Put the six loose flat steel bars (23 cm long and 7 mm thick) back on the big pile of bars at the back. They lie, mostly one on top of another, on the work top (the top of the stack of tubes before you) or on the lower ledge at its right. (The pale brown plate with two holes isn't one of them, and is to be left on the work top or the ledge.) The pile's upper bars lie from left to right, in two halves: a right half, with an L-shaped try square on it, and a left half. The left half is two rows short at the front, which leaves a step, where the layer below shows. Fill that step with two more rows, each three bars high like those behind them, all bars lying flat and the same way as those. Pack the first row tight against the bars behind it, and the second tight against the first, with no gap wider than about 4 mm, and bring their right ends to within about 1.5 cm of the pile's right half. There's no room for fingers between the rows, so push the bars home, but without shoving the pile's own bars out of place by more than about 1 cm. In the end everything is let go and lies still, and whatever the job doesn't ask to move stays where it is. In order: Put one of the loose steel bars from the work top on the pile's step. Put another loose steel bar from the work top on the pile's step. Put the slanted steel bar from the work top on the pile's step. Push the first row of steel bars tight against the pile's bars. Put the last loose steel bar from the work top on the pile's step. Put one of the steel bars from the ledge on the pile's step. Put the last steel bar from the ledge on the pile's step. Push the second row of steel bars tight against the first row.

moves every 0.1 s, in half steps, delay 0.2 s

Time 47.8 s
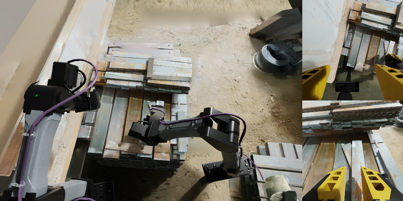C560 R507713346513557581599501484028 L435654335490590541598503519093

R514492503506502491500
R511496502503502493500
R507500500
hold
hold
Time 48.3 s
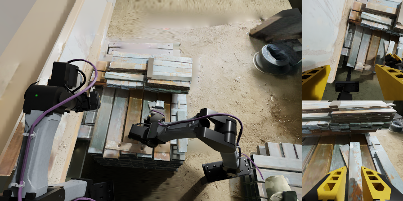C560 R509713347516553583598497482028 L435654335490590541598503519093

hold
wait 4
R498504497
R499510496
R500516493
R502520492
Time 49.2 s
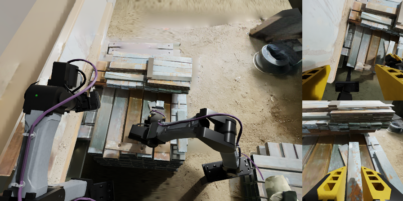C560 R509714347517553583598496482028 L435654335490590541598503519093

R502518492
R503518493
R503518493
R501518494
R500520493
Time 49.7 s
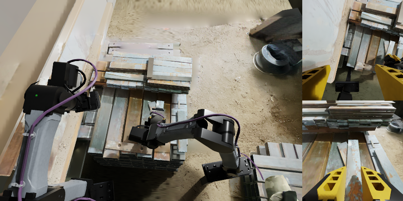C560 R510716345518553583598495482028 L435654335490590541598503519093

R500520493
R500518493
R500518493
R500518493
R499516496
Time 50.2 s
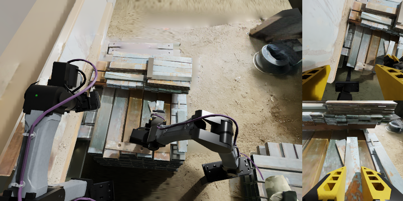C560 R510719344518553583598495482028 L435654335490590541598503519093

R501518494
R500518493
R500520493
R502524492
R500500500500500500500
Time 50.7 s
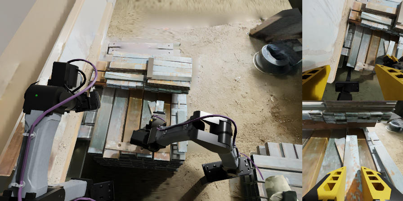C560 R511720344517552584598496482028 L435654335490590541598503519093

hold
hold
hold
R500500500500500500512
R500500500500500500512
R500500500500500500525
